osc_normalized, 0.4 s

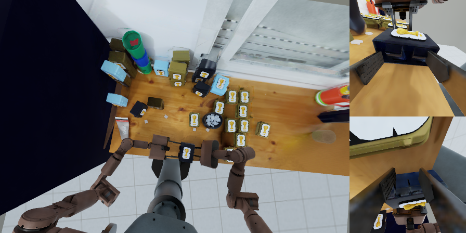R 287 -116 30, -20 39 -90, -98 -8 18, 42. L 269 5 31, 5 -96 -26, -99 -9 14, 82. Camera 416 57 946, 7 2 -100, 24 -97 -1

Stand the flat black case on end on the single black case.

[-0.004, -0.015, 0.120, 0.318, 0.032, -0.066, -0.03, 0.007, -0.013, 0.124, -0.103, -0.019, 0.008, -1.00]
